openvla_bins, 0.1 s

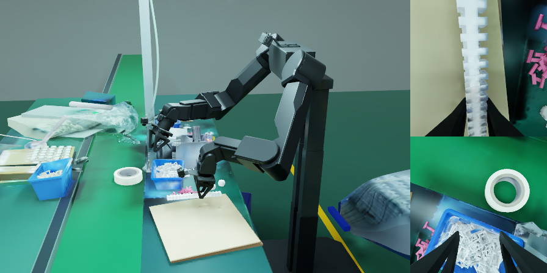R -217 46 1957, -44 89 8, -43 -29 85, 52. L -16 219 1766, -17 90 41, -17 -43 89, 24. Camera 877, 0 -94 -34

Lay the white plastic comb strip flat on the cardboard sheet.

122 129 129 129 129 127 135 128 130 128 128 128 128 26
